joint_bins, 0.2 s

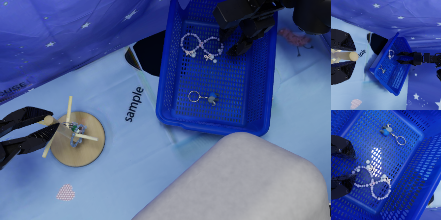R joints -52 -64 74 -99 -12 24 57, 412 -273 51, 0 34 -94, 100 0 0, 29. L joints 40 97 26 -124 58 12 -41, 370 165 268, 11 -78 -62, -99 -14 0, 19. Camera 158 26 1012, 18 -9 -98, -44 -90 0

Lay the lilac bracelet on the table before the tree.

131 134 129 135 129 123 125 78 128 128 128 128 128 128 128 0
